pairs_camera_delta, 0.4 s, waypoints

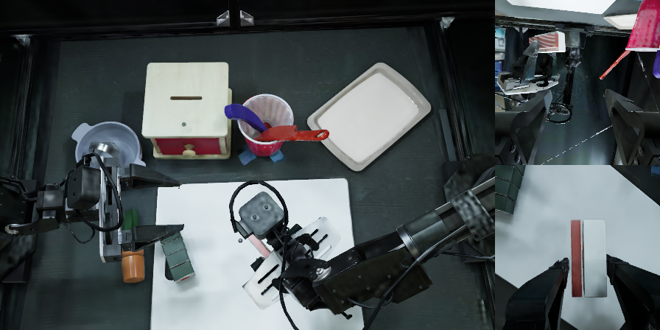R 41 134 744, -28 -4 96, 77 -61 19, 32. L -109 61 715, 98 -4 18, -11 -90 42, 61. Camera 866, 0 -35 -94

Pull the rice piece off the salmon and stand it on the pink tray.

R: position x=+14 y=-11 z=-9 rotation rx=-0.8 ry=-6.4 rz=-10.9 grip=-10 | L: position x=+39 y=+32 z=+1 rotation rx=+2.0 ry=+1.6 rz=-3.9
